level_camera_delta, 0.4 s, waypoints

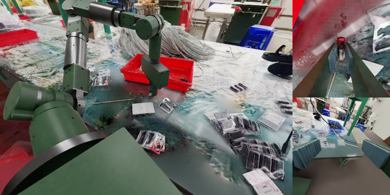R 446 77 -297, 72 37 59, 69 -29 -66, 86. L 32 373 459, 0 100 0, 43 0 -90, 16. Base. Head 49 41. Camera 399, 0 66 75, 100 0 0

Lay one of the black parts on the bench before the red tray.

R500500500500500500500 L500507500500500500513 B500500500
